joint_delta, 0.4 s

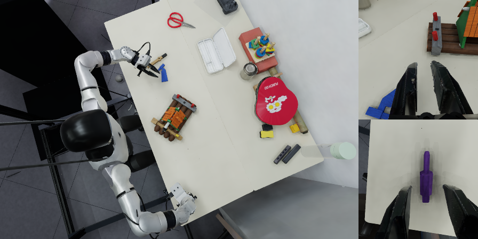R joints -68 -97 99 12 3 -27 47, 201 -351 36, 0 1 -100, 95 32 0, 36. L joints -16 96 -48 11 -82 -26 -51, 287 252 121, 60 -71 -38, -76 -65 0, 16. Camera 240 -160 1040, 7 17 -98, 93 -37 0

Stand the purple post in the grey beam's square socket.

R527540514531492514458468 L500500500500500500500501
